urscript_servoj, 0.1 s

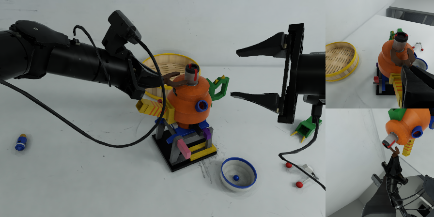R joints -1 78 -59 77 57 38, 333 -115 302, 48 81 -33, -70 14 -70, 65. L joints -16 98 -77 -66 46 86, 397 29 247, 37 -79 -49, -90 -43 0, 9. Camera 14 19 515, 74 -1 -67, 0 -100 1
servoj([-0.0096, 1.3582, -1.0367, 1.3380, 0.9886, 0.6615]) # right
rq_move(89) # right
servoj([-0.2806, 1.7036, -1.3462, -1.1511, 0.7963, 1.4935]) # left
rq_move(231) # left

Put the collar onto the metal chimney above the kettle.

rq_move(86) # right
servoj([-0.2789, 1.7065, -1.3359, -1.1519, 0.8005, 1.5005]) # left
rq_move(255) # left
